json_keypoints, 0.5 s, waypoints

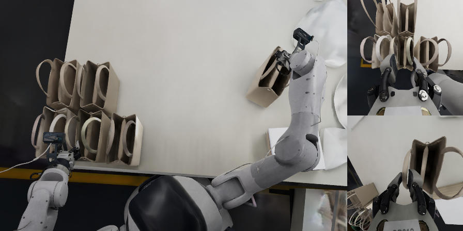R 406 -684 363, 53 -16 -83, -73 -60 -34, 14. L 400 235 427, 67 -31 -67, -42 -91 0, 41. Camera 114 -61 1510, 20 -9 -97, -41 -91 0
{"right": {"points": [343.3, -664.2, 463.2, 418.7, -673.8, 368.8, 394.1, -694.0, 357.3]}, "left": {"points": [319.0, 272.7, 507.7, 387.1, 207.8, 427.2, 412.5, 262.8, 427.1]}}

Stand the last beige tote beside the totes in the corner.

{"right": {"points": [454.6, -520.6, 471.8, 528.3, -527.5, 376.9, 515.3, -540.9, 369.8]}, "left": {"points": [319.0, 272.6, 507.5, 386.9, 207.6, 427.0, 412.4, 262.7, 426.9]}}
